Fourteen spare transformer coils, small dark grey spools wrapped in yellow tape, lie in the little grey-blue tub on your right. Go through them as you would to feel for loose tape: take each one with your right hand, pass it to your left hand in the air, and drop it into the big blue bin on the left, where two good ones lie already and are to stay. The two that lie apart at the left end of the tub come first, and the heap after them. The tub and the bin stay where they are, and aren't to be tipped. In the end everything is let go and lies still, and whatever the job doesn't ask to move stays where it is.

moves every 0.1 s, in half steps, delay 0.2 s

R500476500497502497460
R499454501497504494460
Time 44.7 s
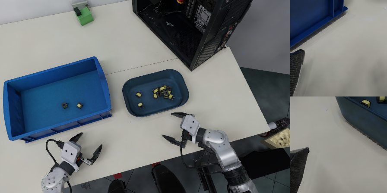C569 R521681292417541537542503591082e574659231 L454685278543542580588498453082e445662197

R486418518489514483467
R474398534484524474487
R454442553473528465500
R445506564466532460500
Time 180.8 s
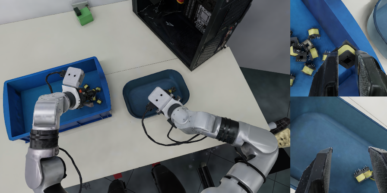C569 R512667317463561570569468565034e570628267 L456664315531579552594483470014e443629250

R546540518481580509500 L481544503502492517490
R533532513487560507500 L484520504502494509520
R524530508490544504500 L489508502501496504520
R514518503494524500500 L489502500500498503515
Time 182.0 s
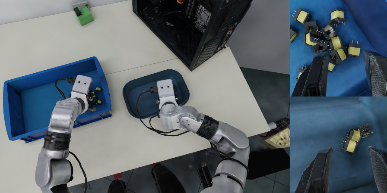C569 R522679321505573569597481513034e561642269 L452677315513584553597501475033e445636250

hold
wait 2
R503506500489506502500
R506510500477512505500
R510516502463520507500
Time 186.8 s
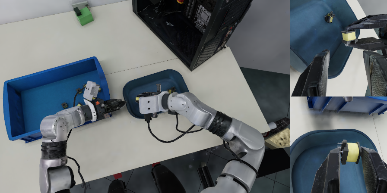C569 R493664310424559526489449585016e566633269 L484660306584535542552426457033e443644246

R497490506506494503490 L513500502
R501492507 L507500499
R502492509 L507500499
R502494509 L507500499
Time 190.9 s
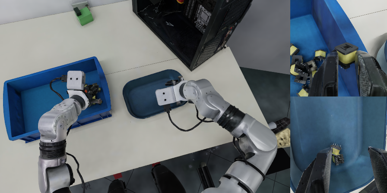C569 R522670321466586537474453585034e568625269 L455666323519564575598483490014e444642247

R540540520503514473500 L458552511503486521490
R525522510502508485500 L477528502501492513519
R511508506502504493500 L486514499500496508519
R507502505 L490506498500498506515
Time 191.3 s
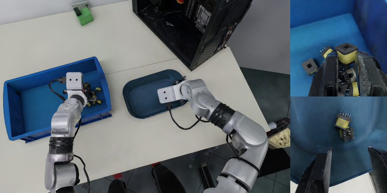C569 R530678325486591540474458587034e565627271 L446676328501563578600498500016e446644248

R507500505 L490504498
R506500503 L492504497
R506500503 L492506497
R504500504 L493504498
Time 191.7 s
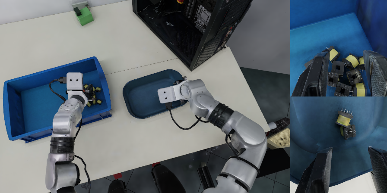C569 R530679325488591540474459587034e564627271 L446676328499563578600500501032e446644248

R503498503 L494500500
hold
Re501508499
Re501510499
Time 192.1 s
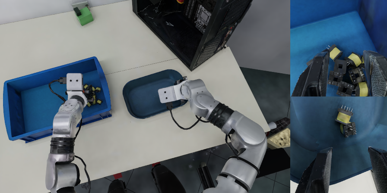C569 R531679326489591540474458587034e564627271 L445677328498563578600501501032e446644248

hold
hold
hold
hold
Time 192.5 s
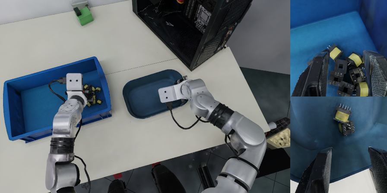C569 R531679326489591541474458587034e565628271 L445677328498563578600501502032e446644248

hold
hold
hold
hold
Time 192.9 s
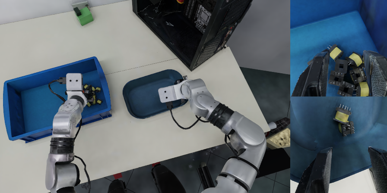C569 R531678326489591541474458587034e564628271 L445677328498563578600501502032e446644248

hold
R492506500494514500500
R483510499490526498500
R476512500483540496500
R479514500479550495500
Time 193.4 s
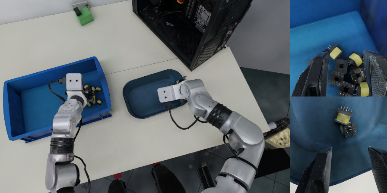C569 R530679326490592539477460589034e562629272 L445677328498563578600501502033e446644248

R485516498480546496500
R497512500485540495500
R507524507492524497500
R505538512496510498500
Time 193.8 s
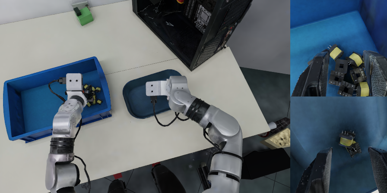C569 R524682326500595530499470595034e551631277 L445677328498563578600501502033e446644248

R509542516
R506536516
R502524514
R502516511
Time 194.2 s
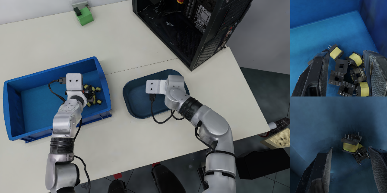C569 R525688327503596527507473596034e546634277 L445677328498563578600501502033e446644248

R505508509
R505504506
R504502504
hold
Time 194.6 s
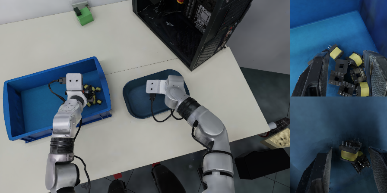C569 R525691329503596527507473596034e544635277 L445677328498563578600501502033e446644248

hold
hold
hold
hold
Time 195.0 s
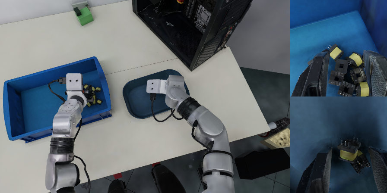C569 R525691329503596527507473596034e544635277 L445677328498563578600501502033e446644248

R500500500500500497466
R499500501500500497466
R500498503500500500481
R501498501500500500485
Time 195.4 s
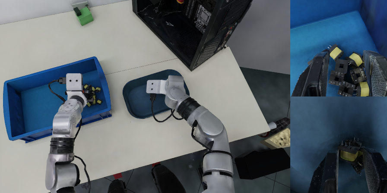C569 R525692329504596527506473596017e543635277 L445677328498563578600501502033e446644248

R500498500500500500486
R500498500500500500485
R497484500501498504490 L506478492499504493500
R494470497503494506490 L511456485496510484500
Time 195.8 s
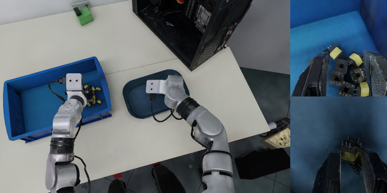C569 R525691329504596527506473596015e544635277 L445677328498563578600501502033e446644248

R474448486505486517490 L547434462495526462500
R452434474507476529490 L582422447493538444500
R423424457514462544490 L610432434492546432500
R398426442516452556490 L626452428489550429500
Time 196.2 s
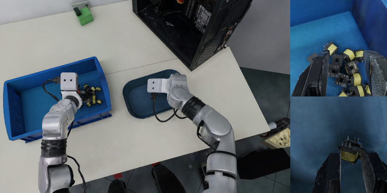C569 R525687329501596529504471596015e547633277 L445672325506565576600494497033e443642247

R376426432518442565490 L636460430491552425500
R371422434522440569490 L633462429491550425500
R384426441521446565490 L625470447492546432500
R396428449520452560490 L619476461491542437500
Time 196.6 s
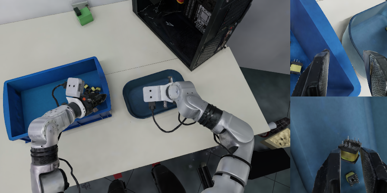C569 R510675319462587532487460591015e560632273 L467663312556556562582451471033e440642243

R422440465515464546490 L586490484493528457500
R443454476510476534490 L559496500497518470500
R467470487506488522490 L531496504499508484500
R485484495501496513490 L514496503500504492500
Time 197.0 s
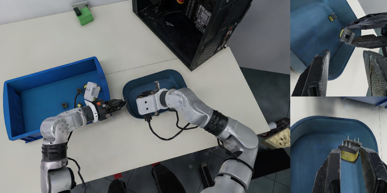C569 R495665311431568526478447582015e564636270 L485660306582536544554427459033e443645245

R493490498500500508490 L508492500
R494490500500500506490 L508494500
R496490498 L508492500
R496492498 L507492499
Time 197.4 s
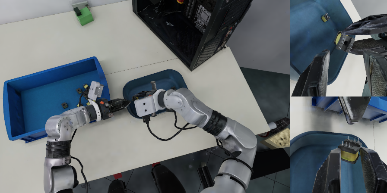C569 R492663310427564525478444580015e563637270 L487661306584533542550425458033e445645246

R496494498 L504492499
L504492499
L503494500
hold
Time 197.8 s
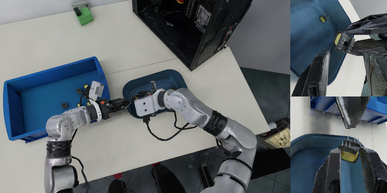C569 R491663310426563524479443580015e563637270 L488660306585532542549424457033e445645246

hold
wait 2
L505508506
L512512510
L521518516
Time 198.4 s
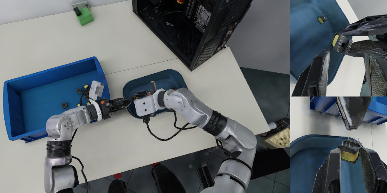C569 R491662310426562524479444580015e563637270 L488660306585531542549424457033e445645246

L523518517
L518514514
L511512509
L505510506
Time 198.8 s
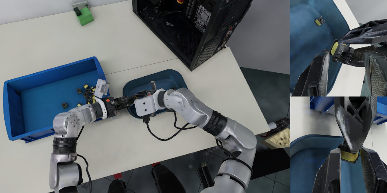C569 R491662310426562524479444580015e563637270 L492661308586529541547423457033e448646248

L501508504
L500506503498498504467
L500506503500498503467
L503500500501500501481
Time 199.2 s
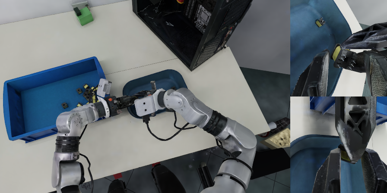C569 R491662310426562525479443580015e563637270 L493662310585530542548423458026e449646249

L503500500501502501482
L501500499501502501482
hold
hold
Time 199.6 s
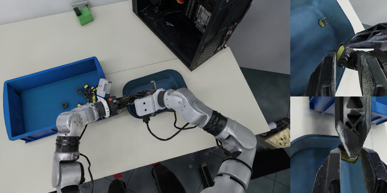C569 R491662310426562525479443580015e563637270 L493663310585531542549424458019e449646249

hold
R501498499500500500514
R501498499500500500514
R509494498499502501510 L493496495499498501490
R518490499497508500500 L483494494498496504490
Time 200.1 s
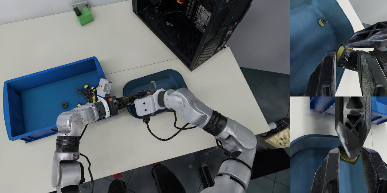C569 R491662310426562524479444580022e564637270 L493662310585531542549424457019e449646249

R542486502490526501500 L455480490499484514490
R558486504486542502500 L431476490500472524490
R572500516477564505500 L414480500500458541490
R575510523473576506500 L407484514503448554490
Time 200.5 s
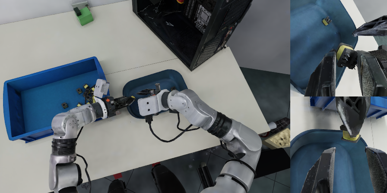C569 R496661309428563529486446583028e566636268 L489661309581537546556427460019e447646248

R577524530470584506505 L392502534502440561490
R579532533470586503505 L382518546502438561490
R580538537469588501500 L372534555500442557490e490484501
R581542535467588500500 L367540559502446555490e490480504
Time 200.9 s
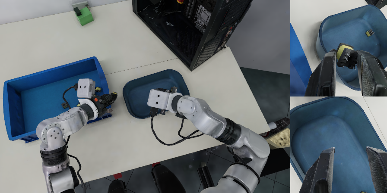C569 R507662313440566545521459589029e570636265 L476659311553555564582448476019e445647245

R586546535466590499500 L364556556499450552490
R588550531466588499500 L366566555499452550490
R578548526469580499500 L383570544501458543490
R564546520473572500500 L406572534501464537490
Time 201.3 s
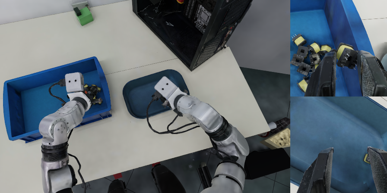C569 R520670320469576558570477568032e561645268 L453666322508565576598480507019e445644246

R534542507477550502500 L438560519500474527490
R520536504484534501500 L460546507499482520490
R511518503494518497500 L473522500501490513515
R503506503500506497500e510490502 L482512498500494508515
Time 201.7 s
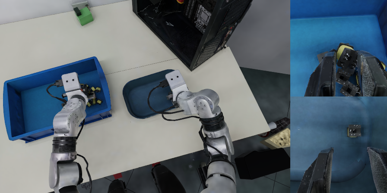C569 R529678323491584553592486538032e555648269 L441678328483564575597497525018e448645249

Re515486502 L486508497497496506512
L487508495497496506500
R490504495 L489506497
R497502497 L490502498
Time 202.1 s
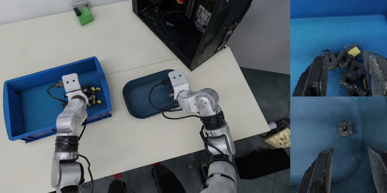C569 R531679324495585553594486532032e555648269 L439679328480563575596499527032e449646249

L493502498
L496502498
hold
hold
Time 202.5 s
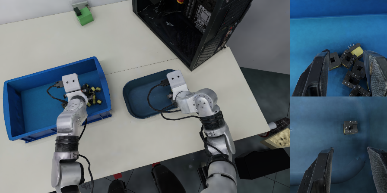C569 R530680324494585552593486533032e555648269 L439680328478563574596501528032e449646249

hold
hold
R502512517487502498500
R506524533476502498500
R514532530479504495500
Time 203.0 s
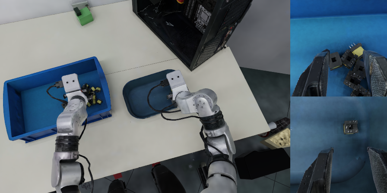C569 R530680324494585552593486534032e555647270 L438680328477563574596502528032e449646249

R523542514485504492500
R513534505494502497500
R508522509
R504516510
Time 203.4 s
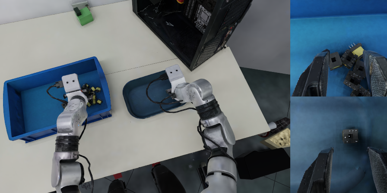C569 R530683328495590543593489535032e552640274 L438680328477563574596502528032e449646249

R505520509e498490504
R501524513e491490505
R497530514
R498528513
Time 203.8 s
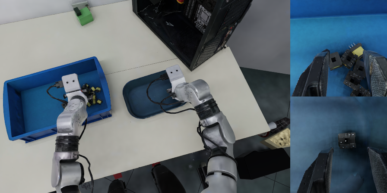C569 R531687330496590543593488534032e551640274 L438680328477563574596502528032e449646249

R500522511
R500510508
R500506506
R501502504
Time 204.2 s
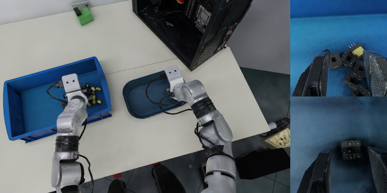C569 R530691332495590543594489534032e549639275 L438680328477563574596502528032e449646249

hold
hold
hold
hold
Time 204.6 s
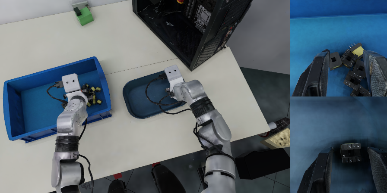C569 R530691332495590543594489533032e549639275 L438680328477563574596502528032e449646249

hold
R500502500499500499468
R500502500500500500468
R500502500500500500482
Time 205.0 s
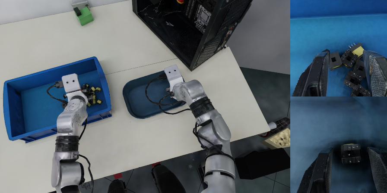C569 R530691332496590543593488534025e548639275 L438680328477563574596502528032e449646249

R500500500500500500486
R503502497499500499486
R503502497499500499486
R496486496503494500490 L503482494500506494500
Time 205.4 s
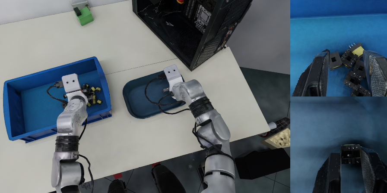C569 R530691332496590543593488534015e548639275 L438680328477563574596502528032e449646249

R492472491506486500490 L509464489500512489500
R474450483514468503490 L531442474500524473500
R454438474518452505490 L557432464500536462500
R432434464527432505490 L581438455499544452500
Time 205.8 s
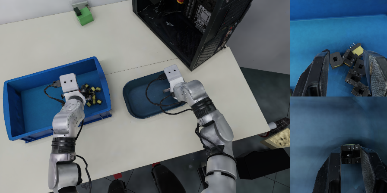C569 R530688332494589545591486539015e551638275 L439676327482564575597499524032e447645248

R418436458531420507490 L595448453499548449500
R411448454534412507490 L601460451500548446500
R416450455536412507490 L598464451500548446500
R416456455536412507490 L598466451500548446500
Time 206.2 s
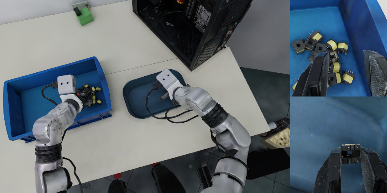C569 R522679327476583551575482564015e560637272 L449668320512565575597477504032e441643244

R418458455536414507490 L597466452501546448500
R420458457538414506490 L597470455501546448500
R424458458539414507490 L597470458500546446500
R431460463535420506490 L595478470498544450500
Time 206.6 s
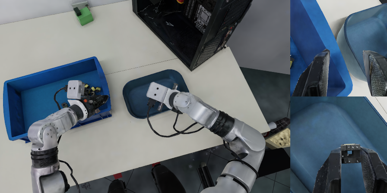C569 R506670318443569545529466590014e567634269 L468663311556554563580446476032e440644242

R440460471532428506490 L586486481499538455500
R456468481525448504490 L560492497501524469500
R467476487518464505490 L541498503501516480500
R483484496511482503490 L517496506502506490500
